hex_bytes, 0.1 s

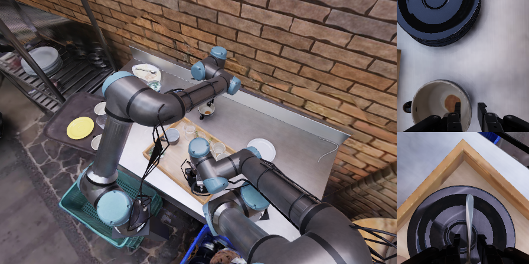R -13 967 335, 0 100 0, -100 0 -7, 27. L 44 943 760, -11 98 -15, 53 19 82, 27. Camera 1000, -2 86 52, 100 2 0

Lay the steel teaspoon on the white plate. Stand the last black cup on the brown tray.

8008008007FF7FD80DFF48008008007F7802801FF4
